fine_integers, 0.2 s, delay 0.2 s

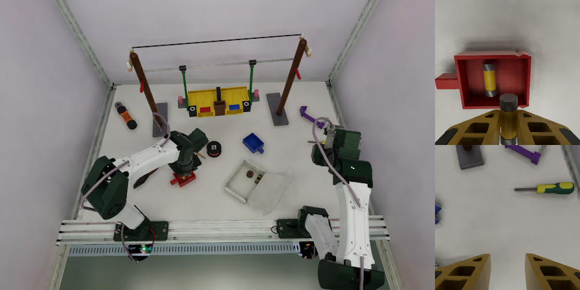R 213 -346 215, 62 -13 -77, -19 -98 0, 25. L 214 135 75, 11 5 -99, 50 -86 1, 11. Camera -172 10 950, 50 0 -87, -1 -100 -1
21256,-34636,21462,28790,-2763,10351,2450,21412,13482,7500,-30041,-8112,-1819,1119

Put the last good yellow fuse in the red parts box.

21241,-34638,21443,28792,-2764,10340,2400,22250,14384,8078,-29712,-8393,-2642,0
